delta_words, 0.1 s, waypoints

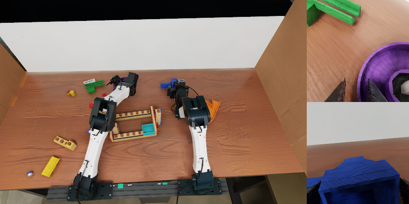R 149 918 752, -4 18 98, 100 1 4, 82. L -235 933 729, -61 59 53, 65 0 76, 25. Camera 964, 0 83 56, 100 0 0

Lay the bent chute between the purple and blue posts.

R up 2 away 1 ccw 1 close 42 L tipaway 0 close 25
